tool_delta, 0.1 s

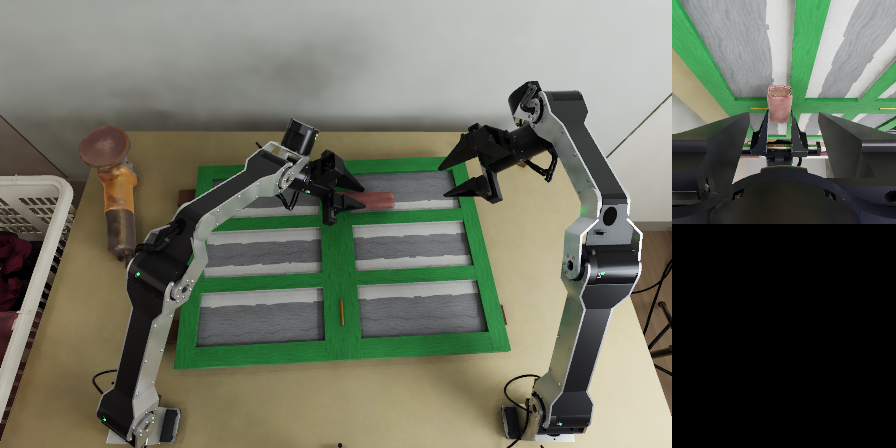R 223 658 430, -70 71 -4, 6 0 -100, 60. L 55 722 428, 82 58 3, -3 0 100, 38. Camera 810, 1 89 45, 100 -1 0

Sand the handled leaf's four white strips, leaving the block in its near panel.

R500500500500500500501 L539504434498499498462
